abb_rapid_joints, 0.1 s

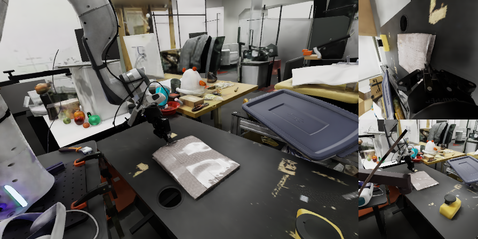R joints 21 29 -3 -131 -68 132 63, 482 16 39, 16 -68 -71, -17 69 -70, 9. Camera 251 -551 421, 41 81 -42, 87 -49 -9
MoveAbsJ [20.6,29.5,-2.8,-130.8,-68.2,131.6,63.0], vmax, fine, tool0;
g_MoveTo 8.6;

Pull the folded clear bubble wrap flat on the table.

MoveAbsJ [19.9,28.5,-2.4,-131.6,-68.1,131.9,62.7], vmax, fine, tool0;
g_MoveTo 0.0;
